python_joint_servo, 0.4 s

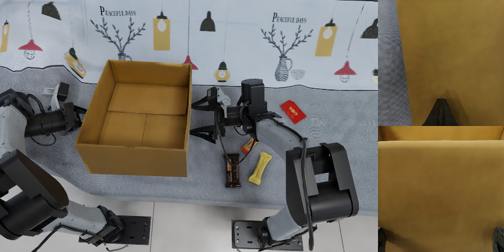R joints 12 103 52 4 -76 -31, 318 2 131, -3 98 -18, 96 -2 -27, 94. L joints 38 100 72 -69 55 26, 315 298 142, 44 -69 -57, 4 -62 79, 0. Camera 52 8 806, 34 1 -94, 4 -100 0
right.servo_j([0.205, 1.803, 0.904, 0.073, -1.321, -0.535])
right.gripper.move(0.094)
left.servo_j([0.657, 1.750, 1.260, -1.207, 0.968, 0.460])
left.gripper.move(0.000)

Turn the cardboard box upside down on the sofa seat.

right.servo_j([0.238, 1.745, 0.771, 0.731, -1.369, 0.184])
right.gripper.move(0.093)
left.servo_j([0.650, 1.700, 1.223, -1.309, 1.195, 0.415])
